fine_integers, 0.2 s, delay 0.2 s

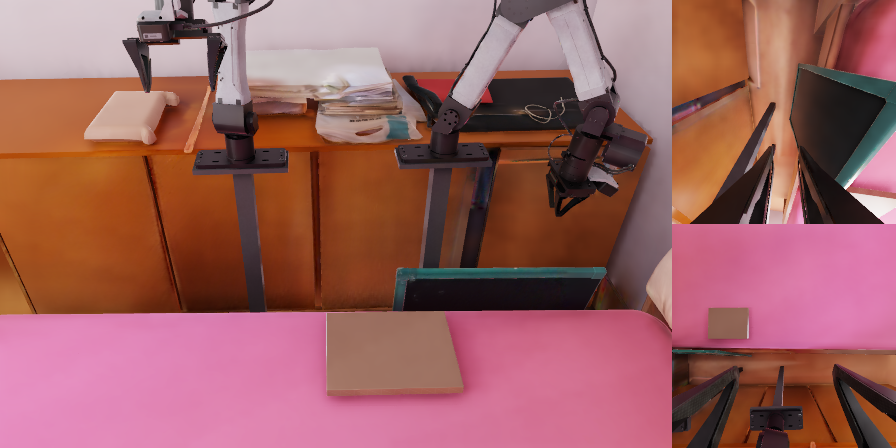R 274 -273 504, 46 1 -89, -1 -100 -1, 98. L 139 460 147, -9 -8 -99, 99 5 -10, 27. Camera 1131 -75 855, -80 4 -59, 5 100 0
27427,-27327,50395,-30425,214,-7450,9820,13858,46015,14718,-21450,-22693,1884,2746

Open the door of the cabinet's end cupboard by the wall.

27426,-27316,50406,-30419,214,-7456,9820,572,48531,16991,-22840,-21917,740,1127
